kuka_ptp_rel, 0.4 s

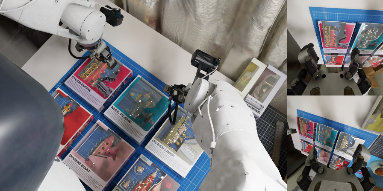R joints 46 -79 -69 -96 77 2 20, 472 -96 190, 24 33 -91, 26 -93 -26, 120. L joints -24 -57 43 -92 -49 37 -38, 444 202 138, 9 0 -100, 0 -100 0, 105. Camera 154 -188 1092, 26 20 -94, 60 -80 0

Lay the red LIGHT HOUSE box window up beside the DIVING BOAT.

R: PTP_REL {A1 -0.13, A2 0.10, A3 -0.53, A4 1.13, A5 -0.60, A6 -0.47, A7 0.68}
R: GRIP(120.2)
L: GRIP(105.3)
